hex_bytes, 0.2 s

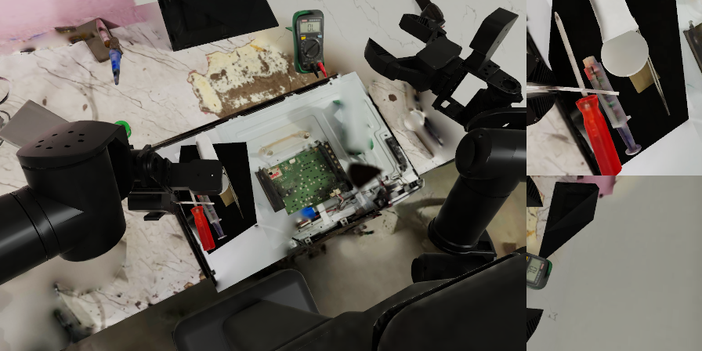R 313 466 436, -62 27 74, 77 -1 64, 94. L -39 680 140, 24 97 0, 0 0 -100, 6. Camera 713, 20 94 29, 98 -21 0

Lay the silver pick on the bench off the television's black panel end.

80080080080080080000081680B7BA8087FE7FFFFF
